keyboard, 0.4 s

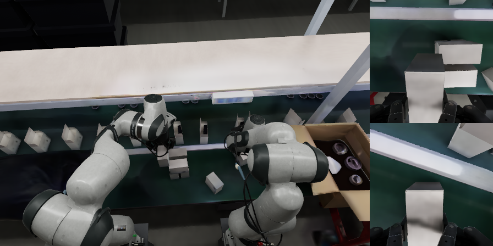R 324 1195 577, 0 100 0, 93 0 38, 49. L -128 981 485, 1 99 -15, 100 0 8, 49. Camera 1272, -1 83 55, 100 2 0

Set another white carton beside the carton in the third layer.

R> a1 r7 s2 x1 L> d19 f14 w5 x1
